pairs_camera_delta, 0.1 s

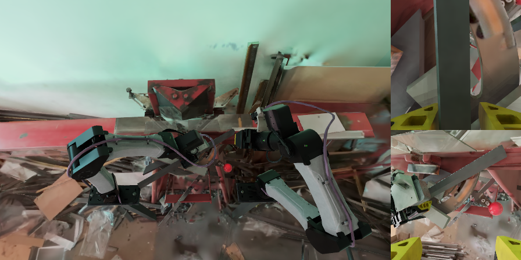R 175 34 744, -42 2 91, 90 7 42, 55. L -16 116 925, 31 26 91, 51 76 -39, 27. Camera 919, -2 -47 -88

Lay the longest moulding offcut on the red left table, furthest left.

R: position x=+0 y=+0 z=+0 rotation rx=+0.0 ry=+0.0 rz=+0.1 grip=-1 | L: position x=-1 y=-1 z=-2 rotation rx=-0.4 ry=+0.0 rz=-0.1 grip=-27
